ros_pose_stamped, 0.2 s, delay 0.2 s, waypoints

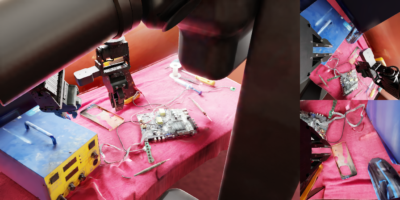R 369 -58 67, 0 0 -100, 94 -35 0, 17. L 318 169 200, 32 -39 -86, -76 -65 1, 19. Camera -231 518 677, 50 -64 -58, -79 -62 0
right_pose: {position: {x: 0.3689, y: -0.0584, z: 0.0672}, orientation: {x: 0.822, y: 0.570, z: -0.001, w: 0.000}}
right_gripper: {position: 0.0167}
left_pose: {position: {x: 0.3176, y: 0.1690, z: 0.2004}, orientation: {x: 0.876, y: -0.405, z: 0.237, w: 0.114}}
left_gripper: {position: 0.0194}

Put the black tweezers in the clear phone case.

right_pose: {position: {x: 0.3638, y: -0.1163, z: 0.0865}, orientation: {x: 0.877, y: 0.480, z: 0.001, w: 0.004}}
right_gripper: {position: 0.0242}
left_pose: {position: {x: 0.3179, y: 0.1688, z: 0.2006}, orientation: {x: 0.876, y: -0.406, z: 0.236, w: 0.113}}
left_gripper: {position: 0.0195}
